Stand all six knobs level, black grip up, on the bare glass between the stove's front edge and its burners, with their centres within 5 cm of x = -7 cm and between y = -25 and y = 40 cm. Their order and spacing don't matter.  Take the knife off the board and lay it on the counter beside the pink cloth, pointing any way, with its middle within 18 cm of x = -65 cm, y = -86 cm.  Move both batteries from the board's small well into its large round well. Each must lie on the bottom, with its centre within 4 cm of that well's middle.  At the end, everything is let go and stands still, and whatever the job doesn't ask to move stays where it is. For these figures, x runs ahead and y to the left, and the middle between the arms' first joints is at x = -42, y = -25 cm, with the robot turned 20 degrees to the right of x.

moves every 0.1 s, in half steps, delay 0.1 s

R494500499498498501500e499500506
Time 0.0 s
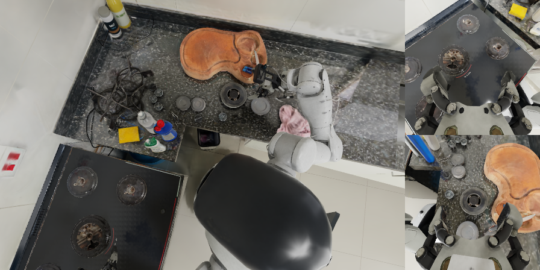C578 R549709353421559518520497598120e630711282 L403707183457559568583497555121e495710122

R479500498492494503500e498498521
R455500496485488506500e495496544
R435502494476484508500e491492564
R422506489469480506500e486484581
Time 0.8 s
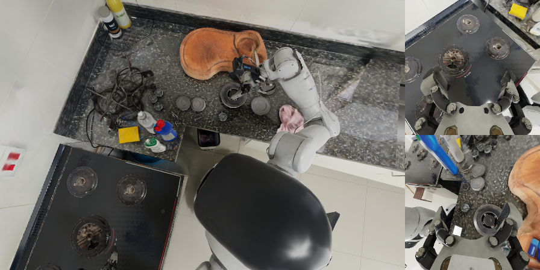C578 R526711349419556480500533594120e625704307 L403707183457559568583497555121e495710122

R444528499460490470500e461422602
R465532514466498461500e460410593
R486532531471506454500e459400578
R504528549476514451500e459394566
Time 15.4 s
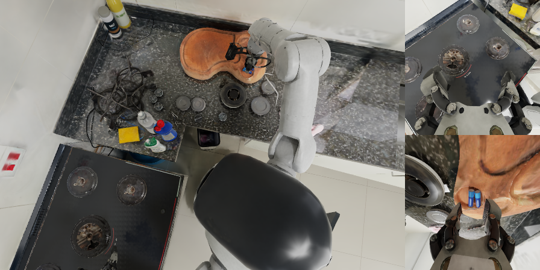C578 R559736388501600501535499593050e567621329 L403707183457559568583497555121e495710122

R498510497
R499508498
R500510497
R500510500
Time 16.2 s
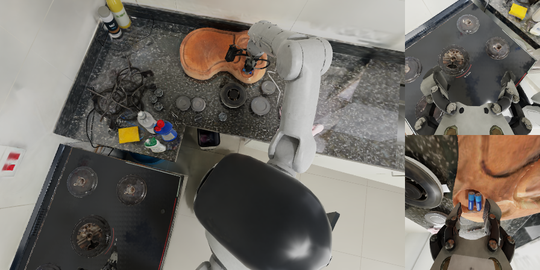C578 R559739388501600500535500594050e569623331 L403707183457559568583497555121e495710122

R500504500e512504503
R500504500
R500504500
R500504500
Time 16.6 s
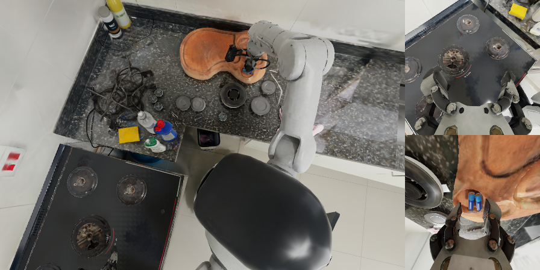C578 R559739388501600500535500594050e570623331 L403707183457559568583497555121e495710122

R500504500
R500504500
R500504500
R500504500
R500504500
R500504500
R500504500
R500504500
R499506498
R499506496
R498508494500500503493
R498510494498500501493
R499510496500500500493
R498512494
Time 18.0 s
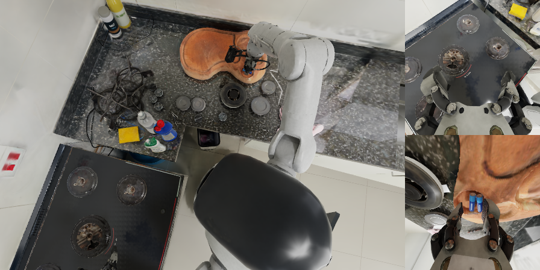C578 R559740388500600500535500594044e570623331 L403707183457559568583497555121e495710122

R500508493
R501506494
R500504497498500501460
R500502497498500501460
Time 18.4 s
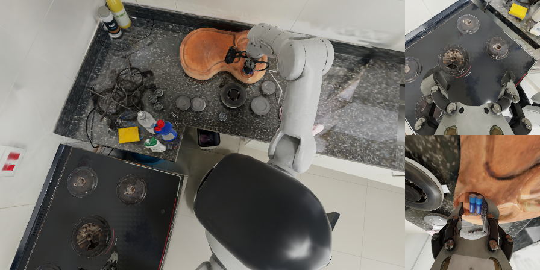C578 R559741387500600501535499594034e570623331 L403707183457559568583497555121e495710122

R500500500500500500473
R500500500500500500475
R500500500500500500475
R500500500500500500475
R500488500
R500476500
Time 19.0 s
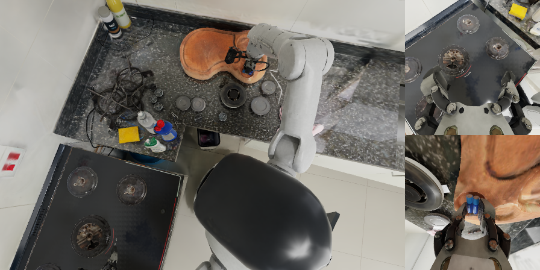C578 R559741387500600500535500594026e570623331 L403707183457559568583497555121e495710122

R500470500
R500470500
R500470500
R500468500
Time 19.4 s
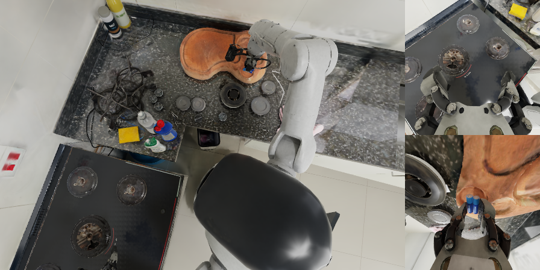C578 R559735387500600500535500594025e571620329 L403707183457559568583497555121e495710122

R500468500
R500470500e517488490
R500482500e516494495
R497494500
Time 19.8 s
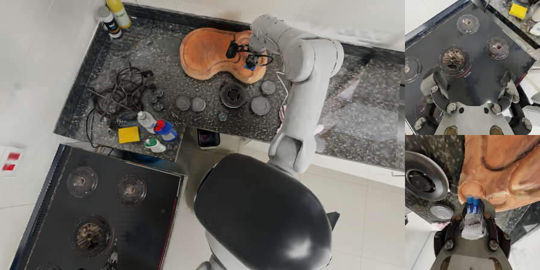C578 R559730387500600500535500594025e572618327 L403707183457559568583497555121e495710122

hold
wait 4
R498500504e498504504
R493502518502500499490e494512509
R483504538503498498490e490524520
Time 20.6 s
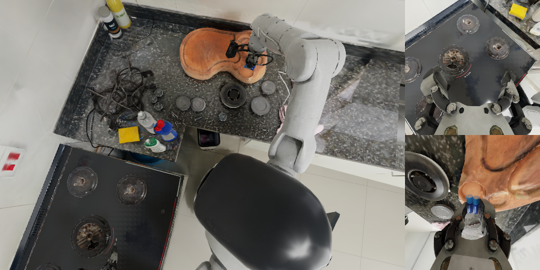C578 R558729388500600500535500594025e573618327 L403707183457559568583497555121e495710122

R478506554503498498490e486536528
R474508565505500496490e485546534
R477510572505502496490e485554536
R479510576506504498490e488560537
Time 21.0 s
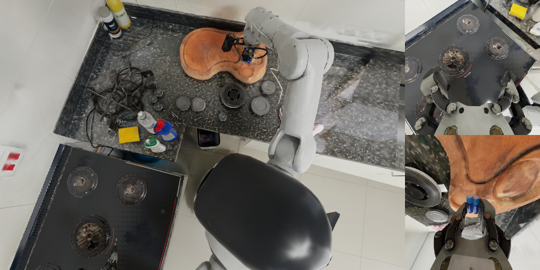C578 R554730399503600503535496594025e571626333 L403707183457559568583497555121e495710122

R489510576507506500490e491564534
R497510572507508500490e496566531
R510508567506510498490e499566528
R520506560506512501490e502562523
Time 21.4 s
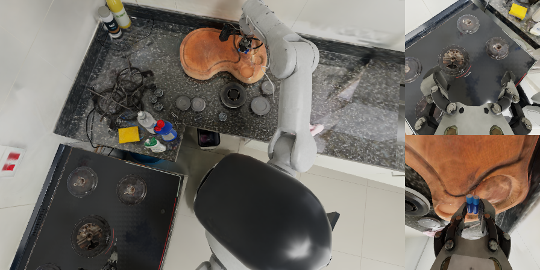C578 R553732413505600507539492592025e569638339 L403707183457559568583497555121e495710122

R528504551506514501490e504554519
R531502542504512499490e505544514
R526502531504508499490e504534509
R516502518503506500490e504518505
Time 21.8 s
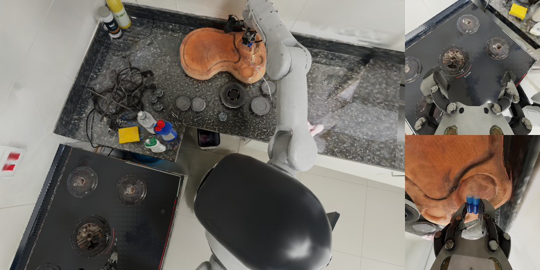C578 R558732423506599510547489588025e570648343 L403707183457559568583497555121e495710122

R508500507e501508502
hold
hold
hold
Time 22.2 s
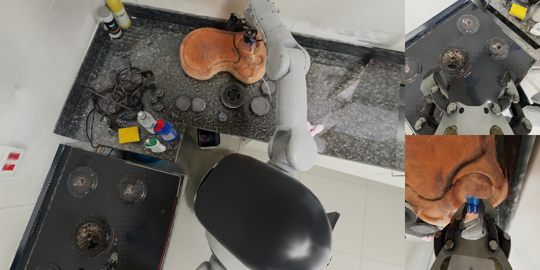C578 R560732424506599510548488587025e570650343 L403707183457559568583497555121e495710122

hold
R500512500
R500524500
R500530500
R501530502
R500530500
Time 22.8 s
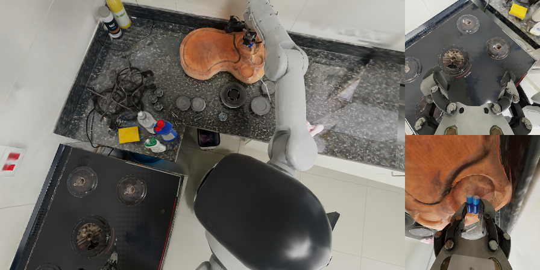C578 R560737424506599510548488587025e570652344 L403707183457559568583497555121e495710122

R500530500
R500526500
R501514502
R501504502
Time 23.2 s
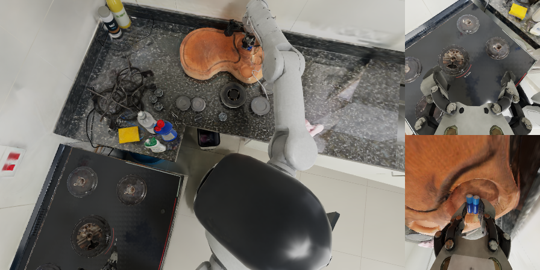C578 R560742424506599510548488587025e569656344 L403707183457559568583497555121e495710122

R498500501500500500514
R498500501500500500512
R498500501502500499510
hold
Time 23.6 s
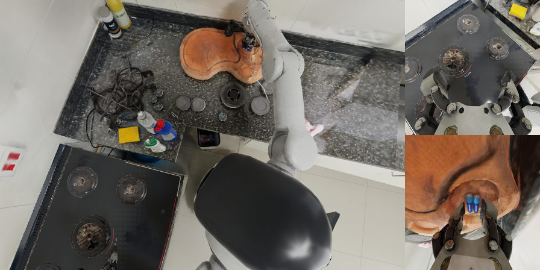C578 R560743424506599510548488587036e569656344 L403707183457559568583497555121e495710122

hold
hold
hold
R500488500500500500509
R500476500500500500509
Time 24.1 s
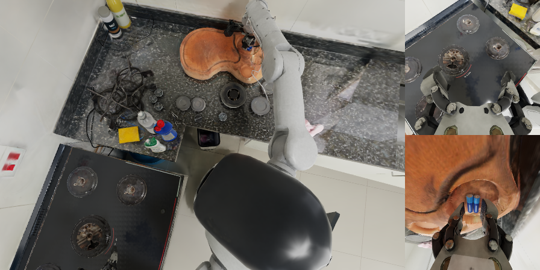C578 R560742424506599511548488587038e569655344 L403707183457559568583497555121e495710122

R500470500500500500505
R500470500
R500474500
R499474498500500500509
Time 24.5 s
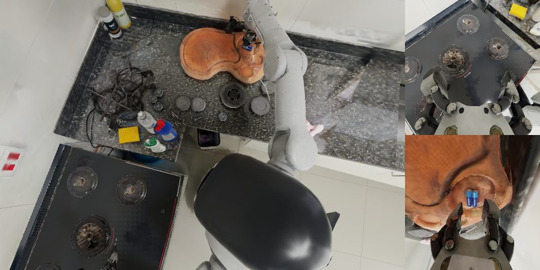C578 R560737425506599511548488587045e570652344 L403707183457559568583497555121e495710122

R500472497500500500509e516486498
R500470500500500500506e516488498
R494472499
R498476501
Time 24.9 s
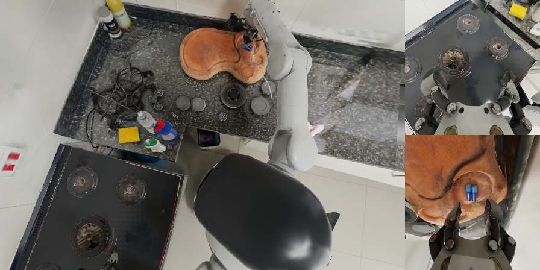C578 R560731424507599510548488587054e571650343 L403707183457559568583497555121e495710122

R498486501
R500496500
hold
hold
